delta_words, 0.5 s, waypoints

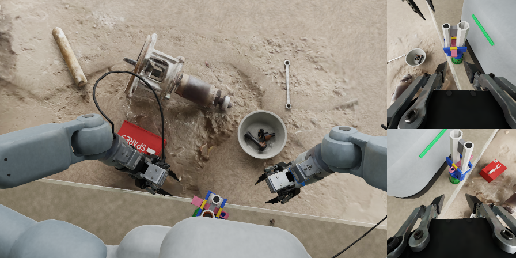R 189 1221 84, -49 83 -26, -44 2 90, 55. L -54 1197 97, 60 73 -32, -47 0 -88, 40. Camera 1551, 0 98 21, 100 0 0

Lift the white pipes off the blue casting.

R left 120 up 61 near 25 ccw 32 tipleft 2 open 1 L right 0 open 1
